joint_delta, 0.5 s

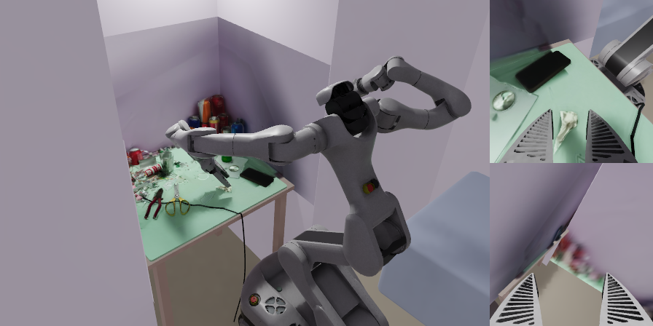R joints -124 -54 127 -161 125 -72 -20, 330 -323 369, 78 1 -62, 34 -84 42, 119. L joints -32 38 110 -56 -38 -26 -78, 481 123 62, -31 -48 -82, -84 54 0, 63. Camera -798 1073 1244, 64 -53 -56, -64 -77 0

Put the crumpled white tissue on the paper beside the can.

L526471500546503471503501
